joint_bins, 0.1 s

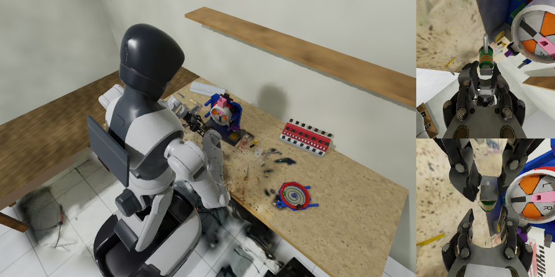R joints -72 -64 48 -110 -103 -34 34, 405 20 133, 53 60 -60, 79 -11 60, 59. L joints 67 -48 -50 -114 -81 41 21, 398 65 156, 42 -61 -67, 79 -11 60, 28. Camera -269 -590 1164, 47 43 -77, 67 -74 0

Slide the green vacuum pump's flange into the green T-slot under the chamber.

129 126 127 131 127 129 127 121 128 128 128 128 128 128 128 0
